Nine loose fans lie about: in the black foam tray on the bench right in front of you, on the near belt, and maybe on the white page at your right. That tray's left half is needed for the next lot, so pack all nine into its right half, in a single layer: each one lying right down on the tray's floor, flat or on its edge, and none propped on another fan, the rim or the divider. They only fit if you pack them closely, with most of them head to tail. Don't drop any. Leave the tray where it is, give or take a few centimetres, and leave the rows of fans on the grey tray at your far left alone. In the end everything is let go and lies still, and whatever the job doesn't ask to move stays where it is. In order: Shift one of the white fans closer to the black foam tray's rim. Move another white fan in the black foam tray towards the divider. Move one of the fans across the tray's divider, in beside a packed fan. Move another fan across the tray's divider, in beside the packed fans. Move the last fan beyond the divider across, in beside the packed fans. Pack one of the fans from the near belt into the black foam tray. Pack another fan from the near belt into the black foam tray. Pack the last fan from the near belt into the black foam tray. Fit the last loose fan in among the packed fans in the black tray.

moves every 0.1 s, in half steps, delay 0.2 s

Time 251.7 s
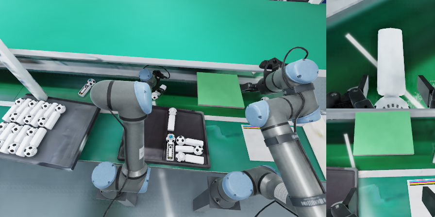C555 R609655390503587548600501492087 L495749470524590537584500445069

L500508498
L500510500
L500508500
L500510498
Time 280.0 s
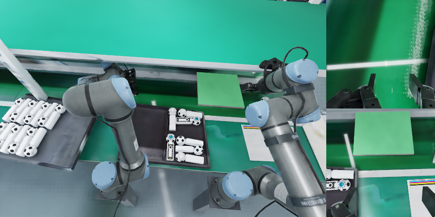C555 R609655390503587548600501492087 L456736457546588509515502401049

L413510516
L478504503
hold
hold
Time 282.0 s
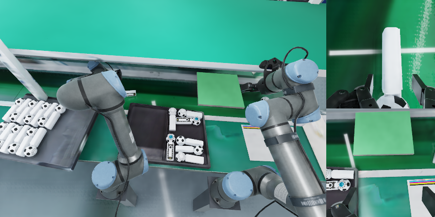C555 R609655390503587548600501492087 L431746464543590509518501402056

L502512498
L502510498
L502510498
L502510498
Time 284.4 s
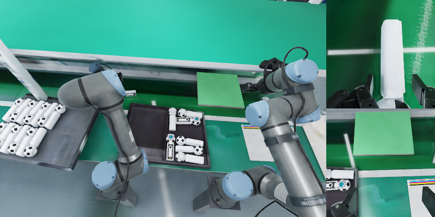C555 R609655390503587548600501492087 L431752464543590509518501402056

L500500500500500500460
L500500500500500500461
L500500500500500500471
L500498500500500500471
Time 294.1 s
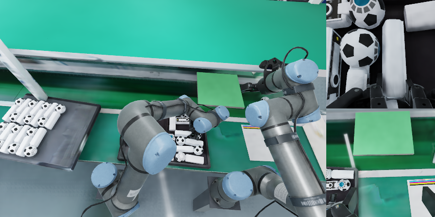C555 R609655390503587548600501492087 L545747377458591504511500599030

hold
hold
L500500500500500500514
L500500500500500500507
L500500500500500500507
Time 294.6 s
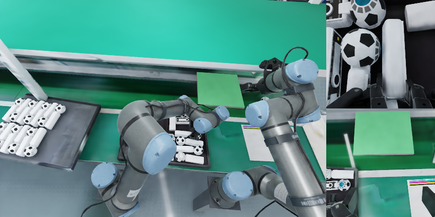C555 R609655390503587548600501492087 L545748377458591504511500599030

hold
L500482500
L500464502
L494432504502500496500
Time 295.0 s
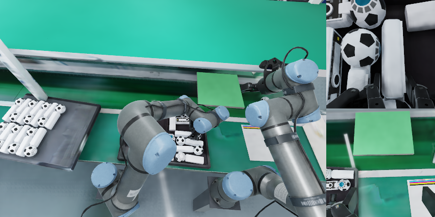C555 R609655390503587548600501492087 L544747377458591504511500599036

L486414503502500494500
L448410506503502486500
L416418506503502484500
L391424509503502480500
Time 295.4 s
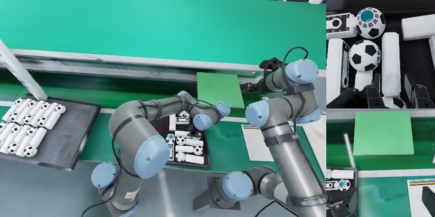C555 R609655390503587548600501492087 L541734377461592505511500599036

L391424509503500484500
L389428511503500484500
L391428511503500486500
L389428509503500486500
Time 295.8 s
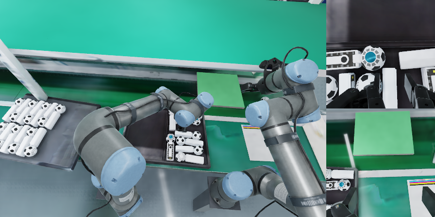C555 R609655390503587548600501492087 L524722378470595506512497599036

L389428509501500488500
L387430509501500488500
L387430509501502488500
L388430507503502488500
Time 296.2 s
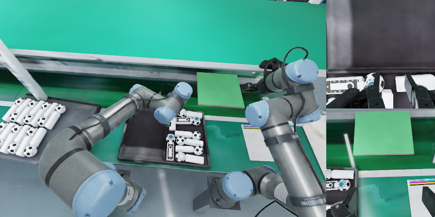C555 R609655390503587548600501492087 L504710380478597507511495599036

L388430507503500488500
L389432509502500490500
L387432509502500490500
L387430509502502490500
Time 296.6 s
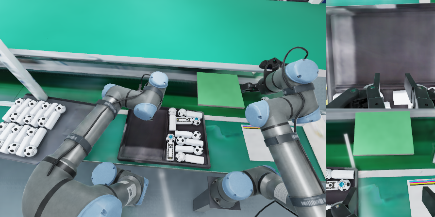C555 R609655390503587548600501492087 L483697381485599508512493599036

L387428509502500490500
L387428509502500490500
L387430509502500490500
L387430509502500490500
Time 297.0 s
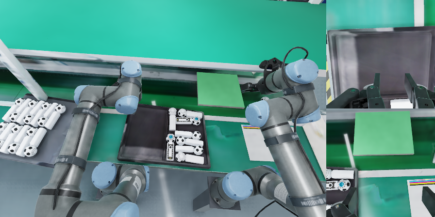C555 R609655390503587548600501492087 L463685383492599509512492599036

L388430507500500492500
L388428507500500492500
L388430507502502492500
L428456507
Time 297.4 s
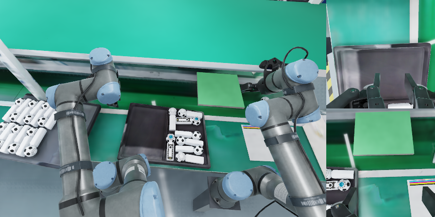C555 R609655390503587548600501492087 L443673384498600510511491599036

L468480503
hold
hold
hold
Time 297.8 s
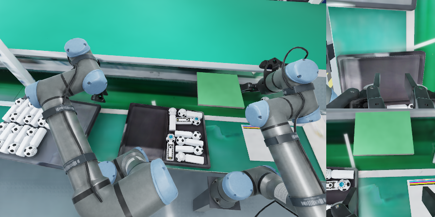C555 R609655390503587548600501492087 L431666385501599511511489599036

R519528513496504496500
R568600537487512487500
R638694548473524477500
R687754526463530474500
R630674504473520483500
R615650475476516489500
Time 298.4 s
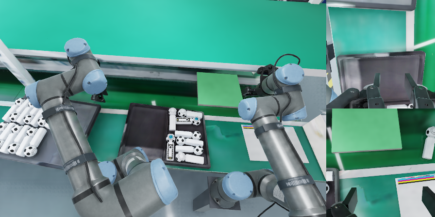C555 R624677396515591538598491484087 L431666385501599511511489599036

R579604471482510493500
R567590473486510493500
R516522493
hold
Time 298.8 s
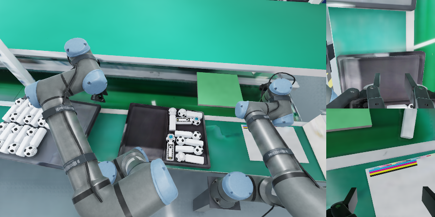C555 R645705393525594522595480476087 L431665385501599511511489599036

hold
hold
R506504510500500502500
R520516535502504506500
R543536570504506510500
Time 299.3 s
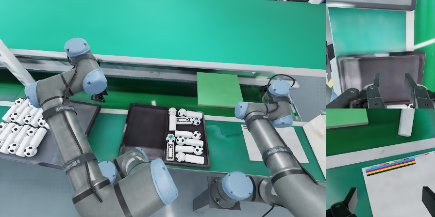C555 R646706392526594521595479475087 L431665385501599511511489599036

R572562597505510514500
R597586612507512516500
R619608609509512518500
R628622596511512517500
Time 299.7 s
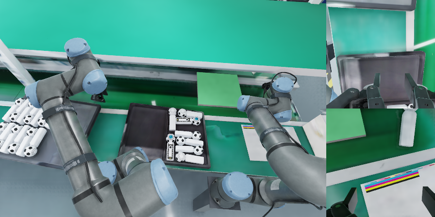C555 R655714405521595523595486471087 L431665385501599511511489599036

R625624574511510515500
R606608551510508510500
R571574527506504506500
R532536509
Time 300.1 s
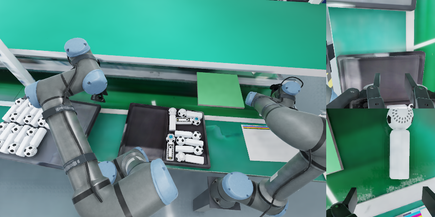C555 R677735421513595528593498463087 L431665385501599511511489599036

R508510502
hold
hold
hold
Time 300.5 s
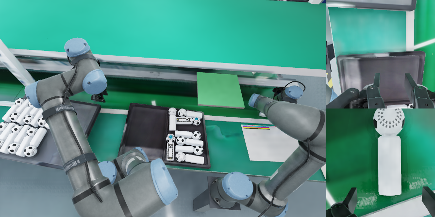C555 R684742424512595529593500462087 L431665385501599511511489599036

R502512500496502502481
R502522500492502504481
R502520500492500502482
R502518500492500502500
R502518500492500504500
